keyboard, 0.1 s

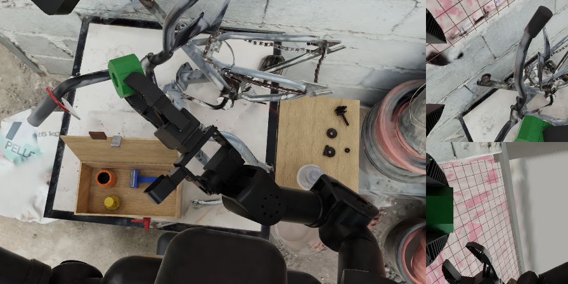R -148 573 234, -69 -38 62, 39 -91 -12, 58. L -188 419 365, 20 87 46, -69 46 -56, 77. Camera 1051, 0 98 22, 100 0 0

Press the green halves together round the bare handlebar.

R> x41 L> d19 f14 s15 k1 e2 j7
